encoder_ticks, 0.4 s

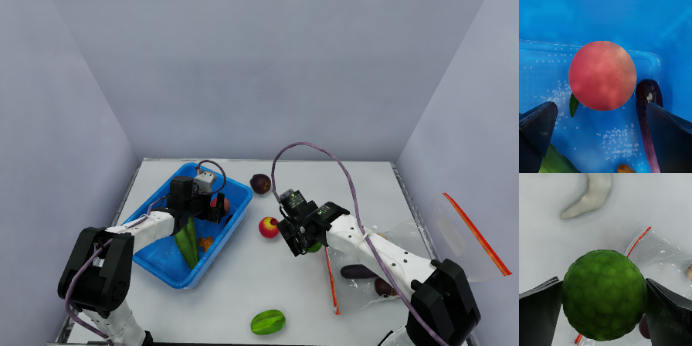R joints 38 92 73 -47 19 -1, 307 -138 137, 50 -2 -87, 49 -82 30, 73. L joints -12 102 59 6 13 5, 449 180 81, 71 -37 -60, -41 -91 7, 90. Camera -81 -7 864, 66 2 -75, 2 -100 -1
2480,3096,2881,1514,2259,2039,73,1914,3212,2717,2118,2195,2102,90

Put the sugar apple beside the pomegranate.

2577,3177,2975,1513,2263,2029,32,1891,3294,2775,2124,2150,2060,91
